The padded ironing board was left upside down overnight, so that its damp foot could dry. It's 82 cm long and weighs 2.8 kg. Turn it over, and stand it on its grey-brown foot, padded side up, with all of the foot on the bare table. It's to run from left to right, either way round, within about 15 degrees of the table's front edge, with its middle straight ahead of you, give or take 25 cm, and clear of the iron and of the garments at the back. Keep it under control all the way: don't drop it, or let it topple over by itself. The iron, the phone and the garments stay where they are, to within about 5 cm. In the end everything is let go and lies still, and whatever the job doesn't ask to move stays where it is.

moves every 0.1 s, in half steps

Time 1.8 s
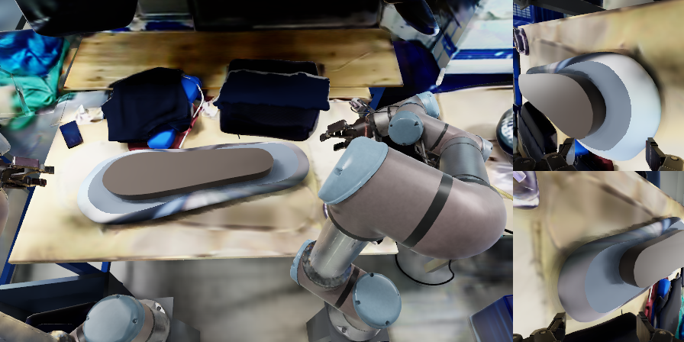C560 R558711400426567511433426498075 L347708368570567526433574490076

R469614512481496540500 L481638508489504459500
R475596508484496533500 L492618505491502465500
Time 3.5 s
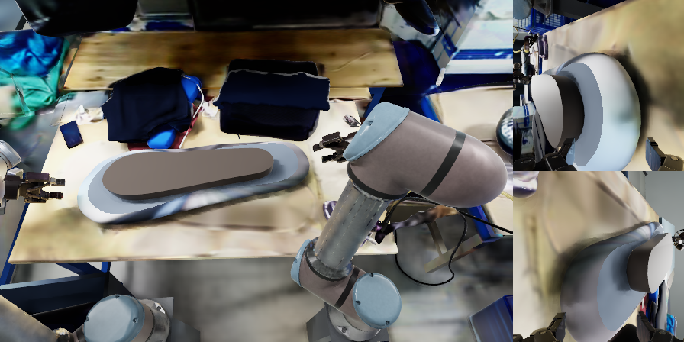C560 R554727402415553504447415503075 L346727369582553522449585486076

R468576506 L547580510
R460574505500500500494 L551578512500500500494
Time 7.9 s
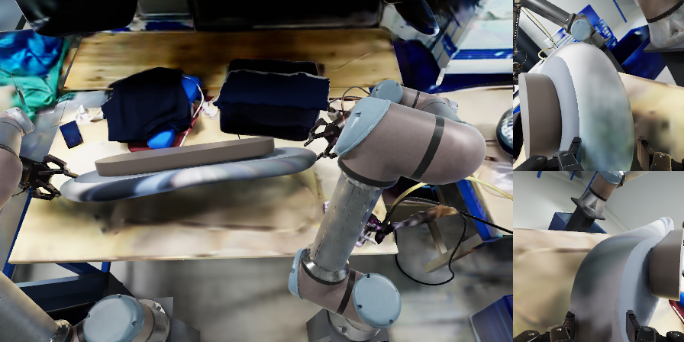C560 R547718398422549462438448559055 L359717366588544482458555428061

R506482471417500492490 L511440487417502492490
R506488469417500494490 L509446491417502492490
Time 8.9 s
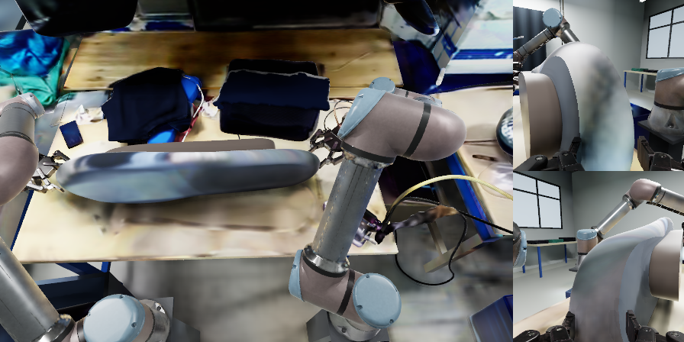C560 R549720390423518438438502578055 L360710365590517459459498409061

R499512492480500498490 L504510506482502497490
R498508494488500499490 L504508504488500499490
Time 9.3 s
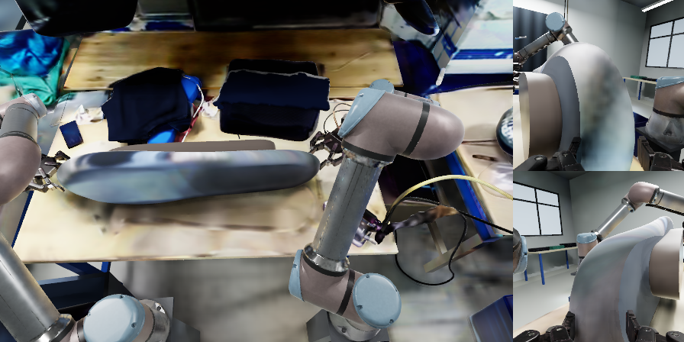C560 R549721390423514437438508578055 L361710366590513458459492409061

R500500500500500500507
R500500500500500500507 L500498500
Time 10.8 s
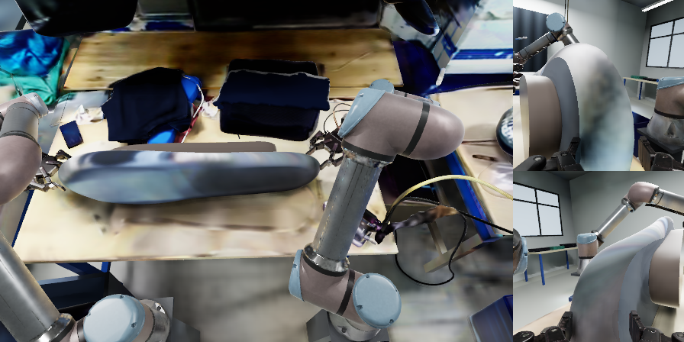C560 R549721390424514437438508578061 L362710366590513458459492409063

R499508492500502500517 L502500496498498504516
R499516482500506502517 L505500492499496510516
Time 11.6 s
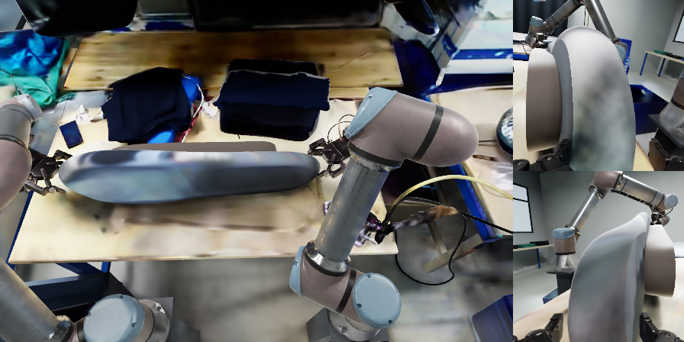C560 R545726386412517455455507589080 L367709364588537470475483405082

R478510498506528496494 L520500502505480534494
R488506499504518498494 L510500503504488520494
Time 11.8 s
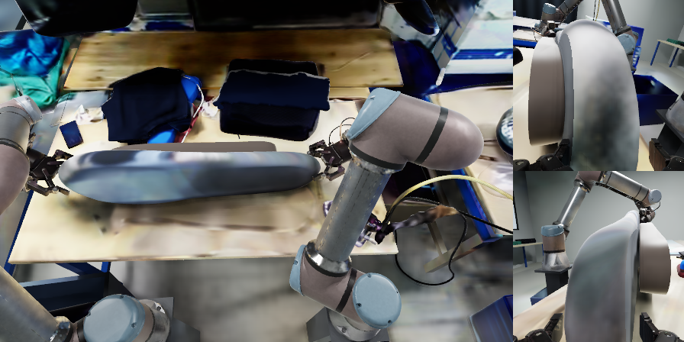C560 R543727386410518460461506592080 L368709364586543474480482404082

R496502502502510498460 L502498502503492512460
R500500504500504500460 L498498502500496506460
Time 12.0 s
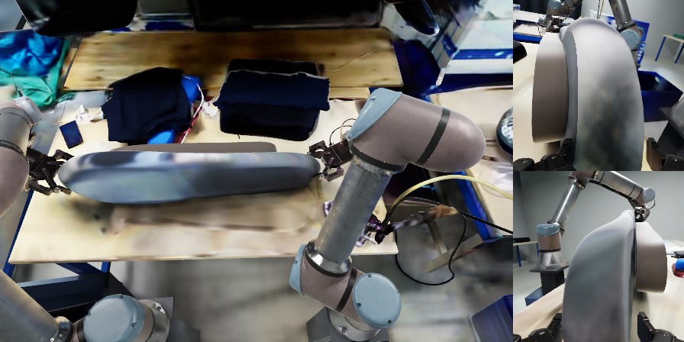C560 R543727386409519463464505593075 L368709364585547476483482403076

R502500504500502500460 L498500500500498502460
R502500504500502500460 L498500502500500500460
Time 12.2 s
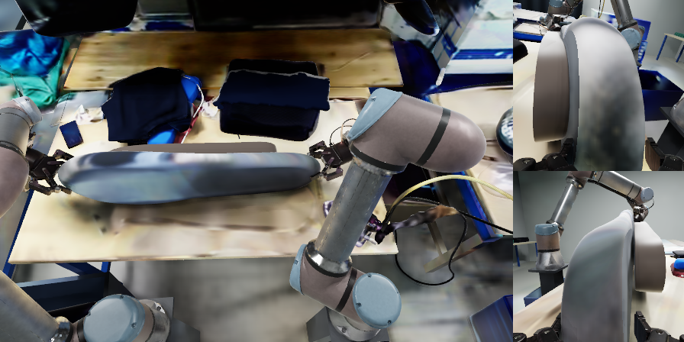C560 R543727386409519464464505593071 L368709364585548477483482403075

R502500502500500500460 L498500500500500500460
R502500502500500500460 L498500500500500500460
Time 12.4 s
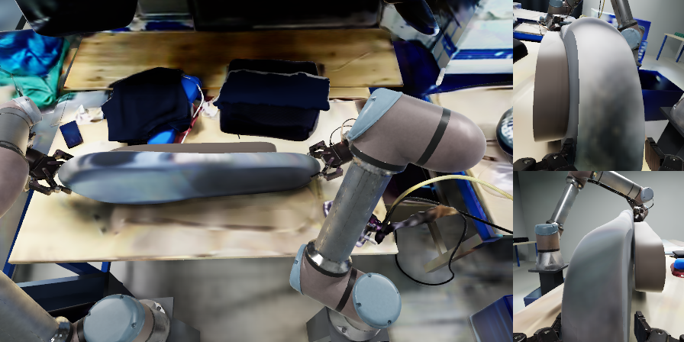C560 R543727386409519464464505593071 L368709364585548477483482403075

R502498502498500500460 L498498500
R502496502 L498496502
R502490500490500499490 L498490506492500499490
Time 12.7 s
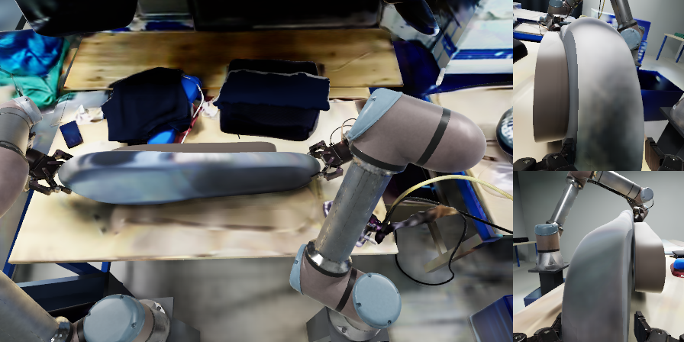C560 R543727386409519464464506593070 L368709364585548477483482403075

R502484498484500497490 L497484510486500497490
R502478496472500496490 L497482516472500496490
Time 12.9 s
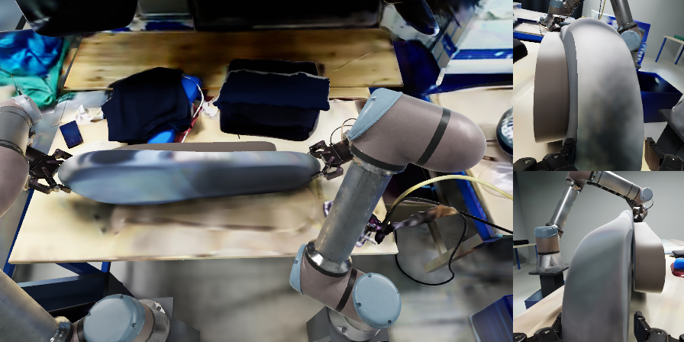C560 R543726386409518464465509593070 L368708365585546475483479404074

R502474494463500493490 L496482520462500495490
R501474492449500492490 L496492524449500492490
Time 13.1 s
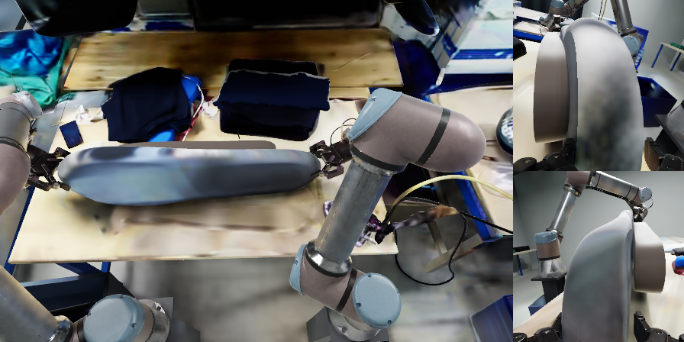C560 R543724386409517462465516592070 L368707366586544472483473405074

R501476492439500489490 L494500529439500491490
R502478494429500487490 L494516531431500487490
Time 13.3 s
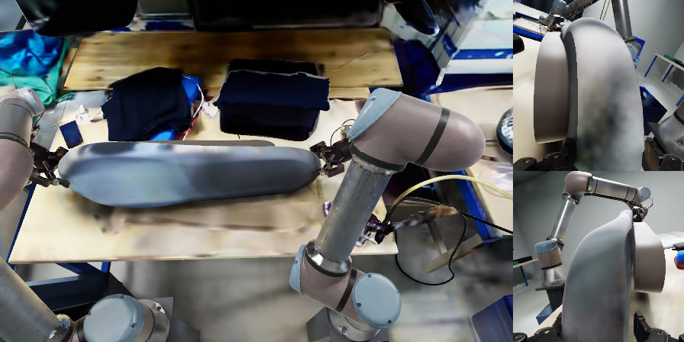C560 R543723385409514461465527590070 L368707367586538467483462409074

R502482498423500486490 L494526533425500486490
R500486502421498484490 L494538529421498486490
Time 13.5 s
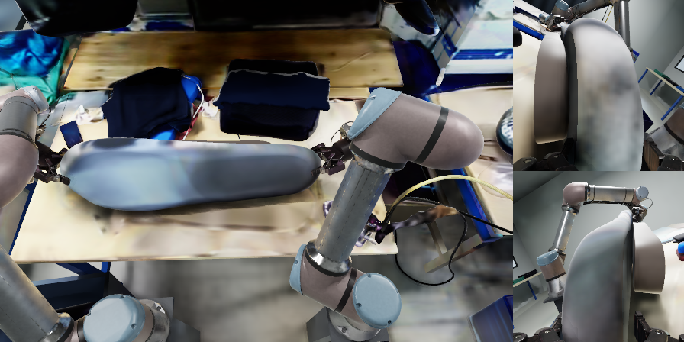C560 R543722385409510459466542584070 L367708369587530462482449416074

R500488506418498482490 L494546525421496486490
R499490512420502478490 L493550519423490490490
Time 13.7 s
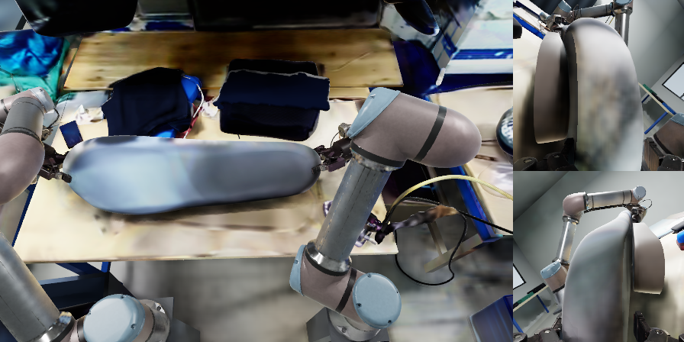C560 R543721385410507457468557576070 L367711371589521459480436426074

R499492518422506476490 L495552514425484496490
R500490522425510470490 L495548510428476505490
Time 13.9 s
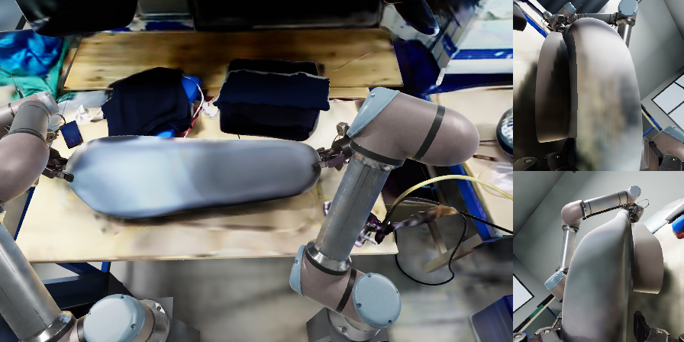C560 R543721386410504457472570566069 L367714372590514458481425436073

R498488528427514463490 L494542506431472513490
R498494528431514459490 L494540500433470521490
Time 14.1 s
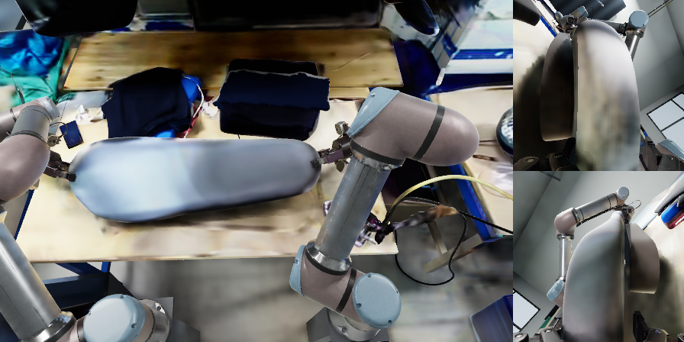C560 R543720388409504459479581555068 L366716372592510462487417447070

R498502530432514455490 L496542496434470527460
R498516528434512453460 L498548496434474531460
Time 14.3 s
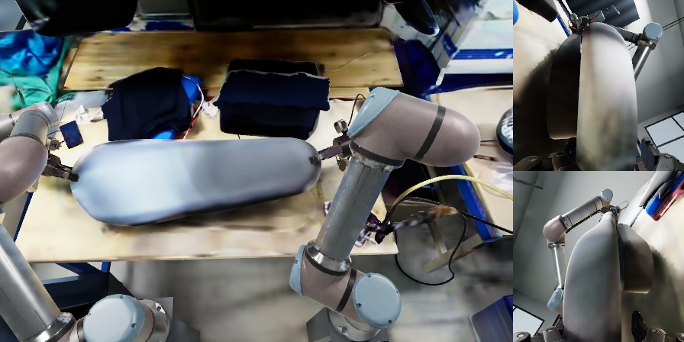C560 R543720390408507460488589543066 L366719372593510466494409458067

R498530524434510453460 L498552496436478533460
R497542518439508459460 L500552498438484531460
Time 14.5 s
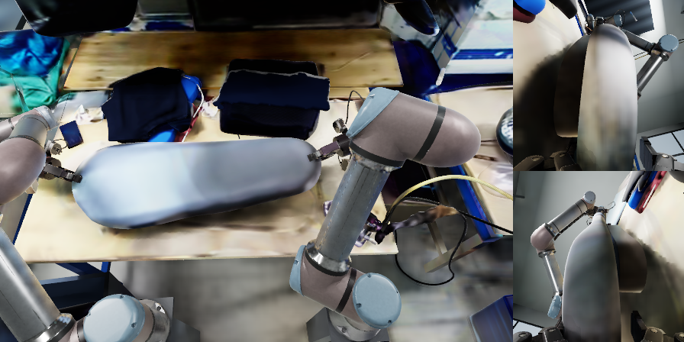C560 R543722391408510461498595531065 L366722372594512469502404471065

R497552514441506464460 L500554500442490525460
R497554510448504476460 L500552500449494516460
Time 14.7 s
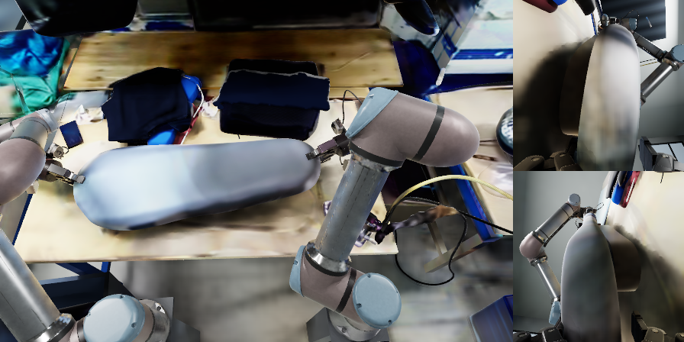C560 R543724392409513461506598519066 L366725372594513469508402483065

R498554506453502484460 L498552502455496509460
R498546504463500491460 L500546500464498505490
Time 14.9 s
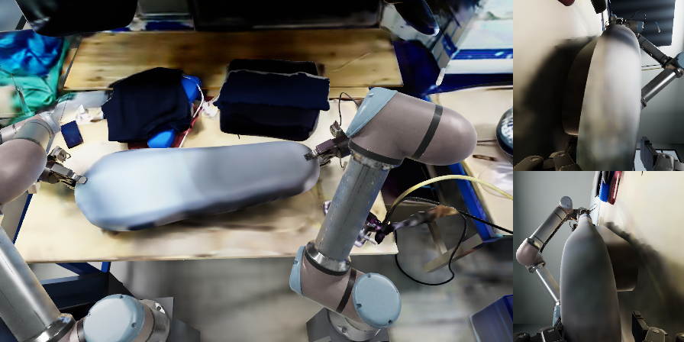C560 R543727392409513461509599511067 L366727372594513469510401491066

R500540502471500494460 L498540502472500502490
R500530502482500495490 L500528502482500501490
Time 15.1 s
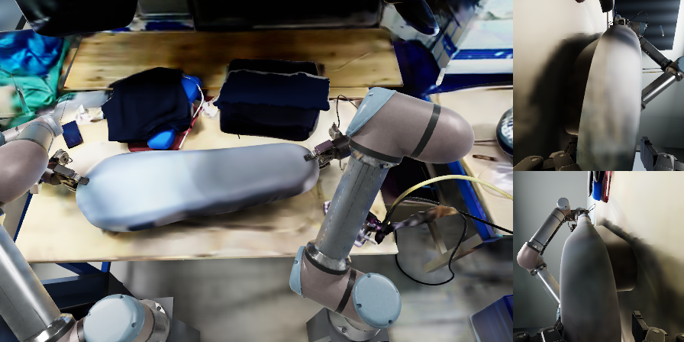C560 R543730392409511460511599503067 L366731372594511469511401499066

R500522500490500497490 L500520502490500499490
R500514500 L500514500
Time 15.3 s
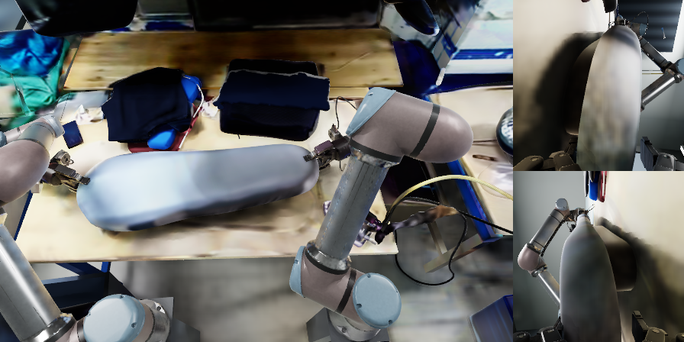C560 R543731393409511460512599500067 L366731372594510469511401501066

R500510500 L500512498
R500506500 L500510496
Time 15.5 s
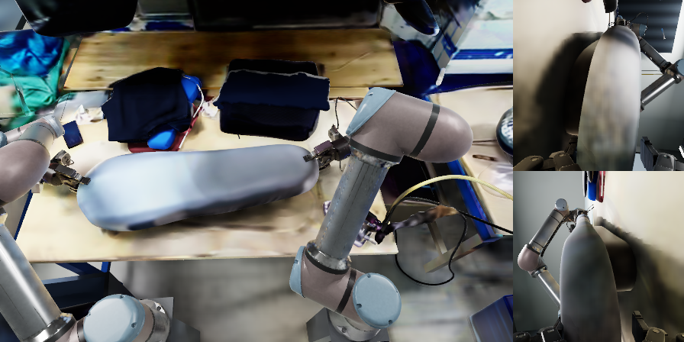C560 R543732393409511460512599499067 L366732372595510469511401502066

R500506498 L500508496
R500504498 L500508496
R500504498 L500508496
R500504498 L500506496
R500504498 L500506496
R500504498 L500506496
R500504498 L500506496
R500504498 L500506496
R500504498 L500506496
R500504498 L500506496
R500504498 L500506496
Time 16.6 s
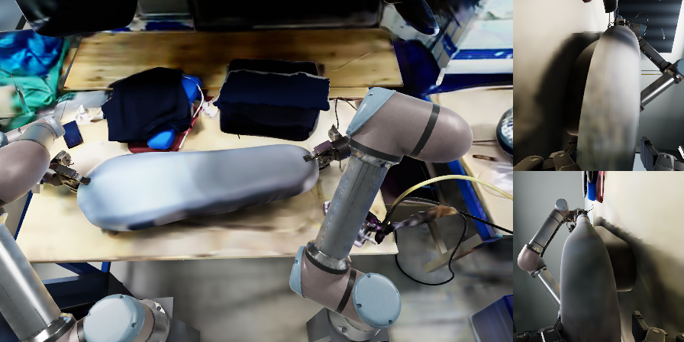C560 R543732393409511460512599499067 L366732372595510469511401502066

R500504498500498500514 L500506496498502500515
R502502498500498500514 L498504498498502500515
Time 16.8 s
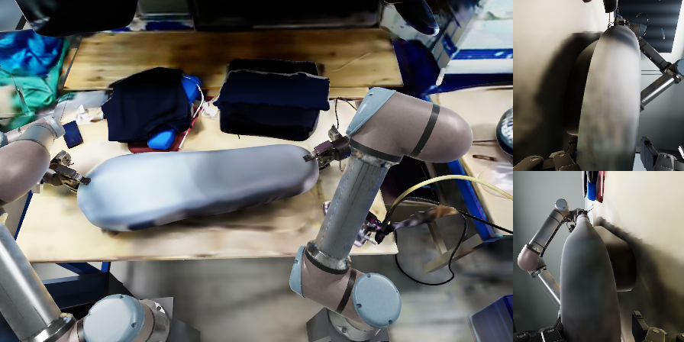C560 R543732393409511460512599499067 L366732372595510469511401502066

R508502501500498500514 L492504499498502500515
R514500505500498500514 L484502501500502500515
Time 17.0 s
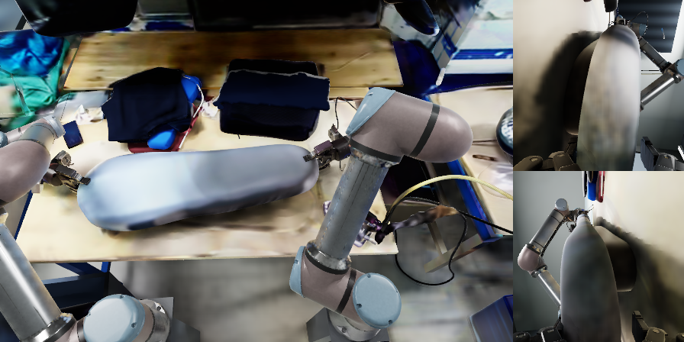C560 R543732393409511459512599499073 L366732372594509468511401503074

R535498513500498500513 L463500511500500500514
R554494524 L443496518
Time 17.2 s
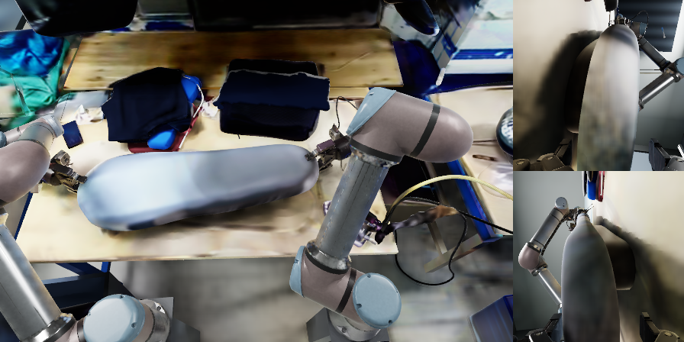C560 R544732393409511459512599500081 L364732373594509468511401503081

R573484533 L424486526
R587474539 L410476531
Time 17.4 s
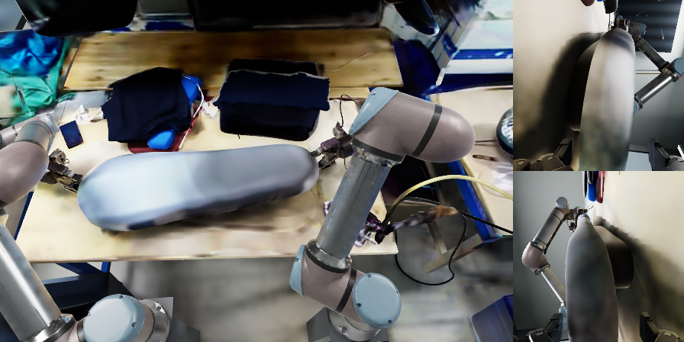C560 R548731395410511459512599500080 L360731374594509468511401503081

R585448540 L412448529
R581422536 L416424526
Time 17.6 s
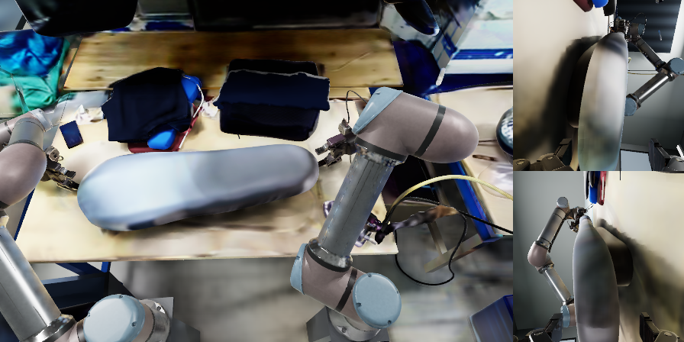C560 R554728398410511459512599500080 L354728376594509468511401503081

R564398529 L433400521
R550380520 L449384516
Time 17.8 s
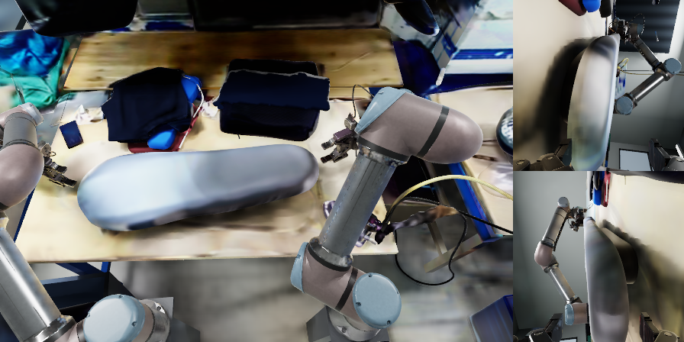C560 R558723400410511459512599499080 L350723377594509468511401503081

R533388514 L467392511
R521402508 L479408508
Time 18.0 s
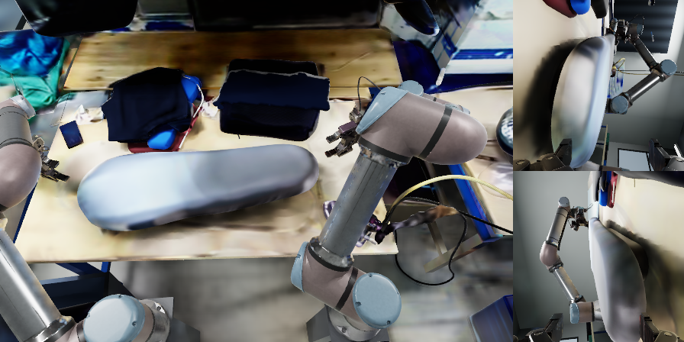C560 R560717400410511459512599499080 L348717378594509468511401503081

R512434505 L488436503
R506458504 L494458502
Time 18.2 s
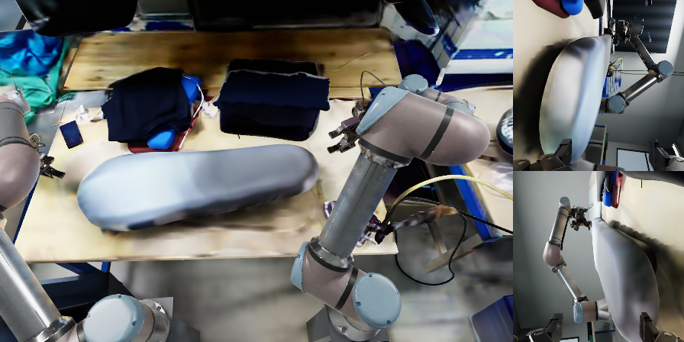C560 R561711401410511459512599499080 L346712378594509468510401503081

R504478502 L496476500
R502488500 L498488500
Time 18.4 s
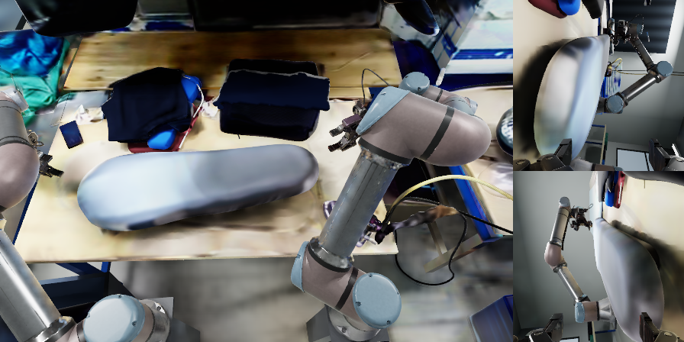C560 R561709401410511459512599499080 L346710379594509468510401503081

R502494500 L498494500
hold
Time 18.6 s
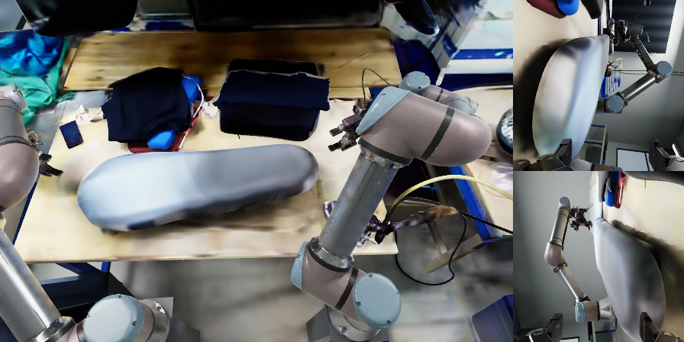C560 R561709401410511459512599499080 L346709379594509468511401503081

hold
hold
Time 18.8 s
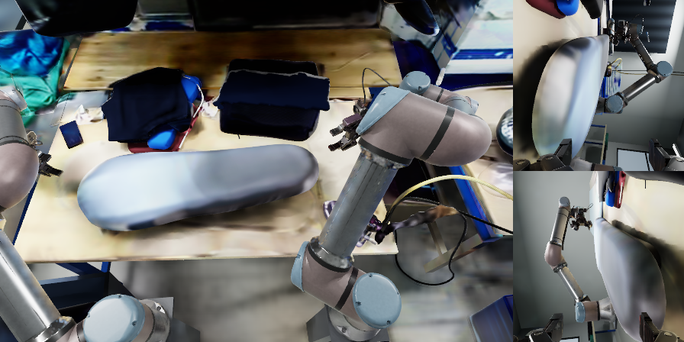C560 R562709401410511459512599499080 L346709379594509468511401503081

hold
hold
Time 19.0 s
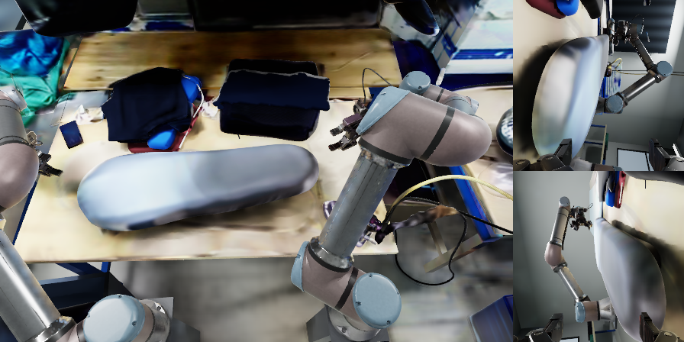C560 R562709401410511459512599499080 L346709379594509468511401503081

hold
hold
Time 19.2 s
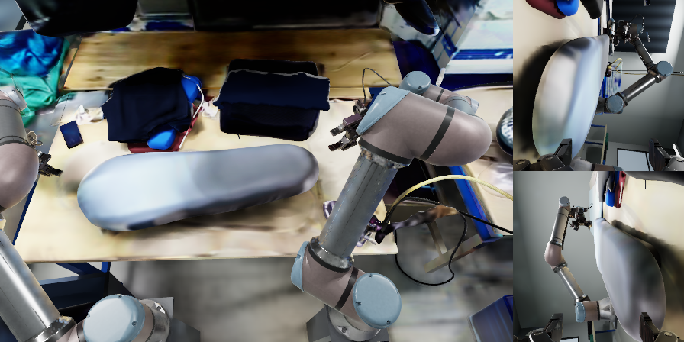C560 R562709401410511459512599499080 L346709379594509468511401503081

hold
hold
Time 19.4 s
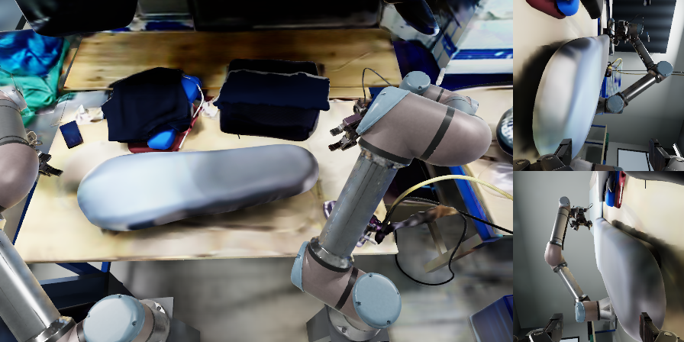C560 R562709401410511459512599499080 L346709379594509468511401502081

hold
hold
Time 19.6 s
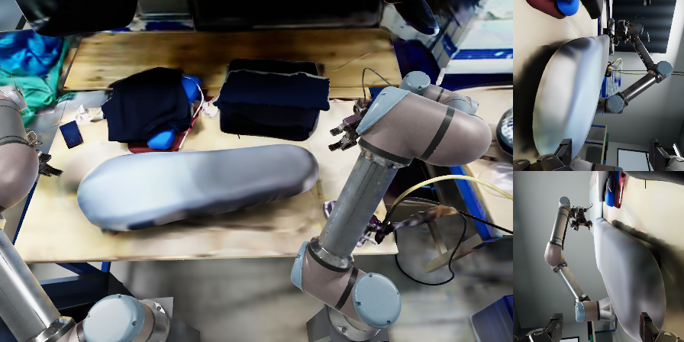C560 R562709401410511459512599499080 L346709379594509468511401503081

hold
hold
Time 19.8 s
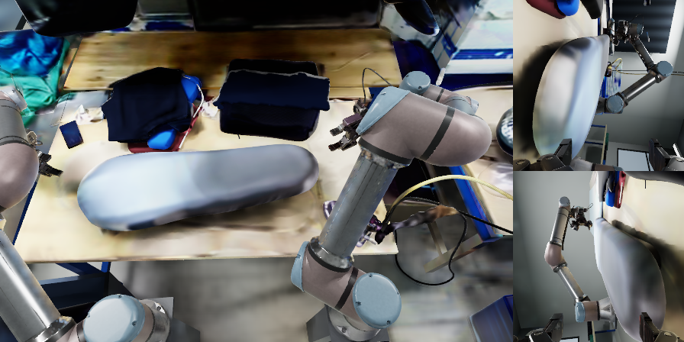C560 R562709401410511459512599499080 L346709379594509468511401503081

done
